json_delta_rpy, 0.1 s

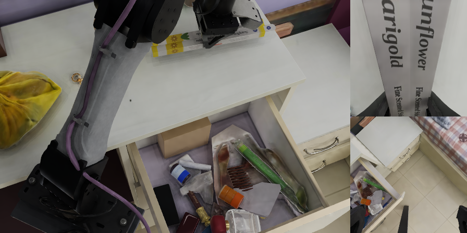R 283 -275 316, 48 0 -88, -1 -100 -1, 90. L 420 159 42, -7 13 -99, -81 -58 -2, 32. Camera -116 5 716, 44 18 -88, 40 -92 1

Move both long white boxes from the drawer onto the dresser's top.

{"left": {"position": {"x": 0.3, "y": 0.1, "z": -2.0}, "rotation": {"roll": -0.2, "pitch": 0.0, "yaw": -0.1}, "grip": 0.34}}
